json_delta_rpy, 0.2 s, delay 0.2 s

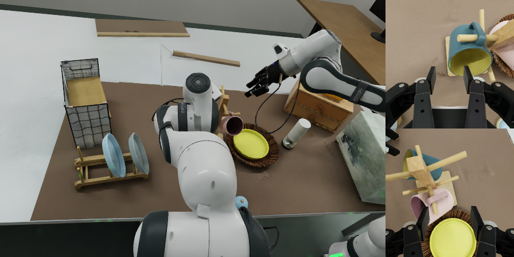R 546 88 343, 20 47 -86, 93 -37 2, 57. L 481 291 235, 44 -21 -87, -22 -97 12, 45. Camera -212 522 966, 64 -21 -74, -11 -98 18

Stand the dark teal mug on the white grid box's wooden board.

{"right": {"position": {"x": -6.2, "y": 10.5, "z": 1.4}, "rotation": {"roll": 0.0, "pitch": 0.2, "yaw": 2.3}}, "left": {"position": {"x": -0.2, "y": 0.2, "z": -0.5}}}
